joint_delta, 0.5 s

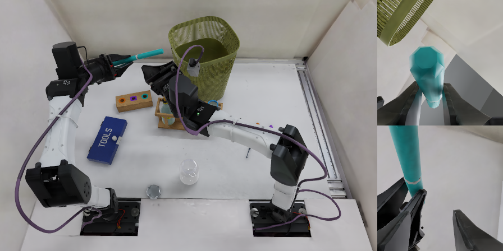R joints 57 105 91 18 33 65, 368 145 364, 91 41 4, 19 -34 -92, 34. L joints 7 81 83 -30 38 -105, 405 221 368, 77 -52 -37, 56 27 78, 15. Camera -167 14 940, 50 1 -87, 0 -100 -1

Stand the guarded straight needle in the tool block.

R504480496501510497499 L500500500500500500485
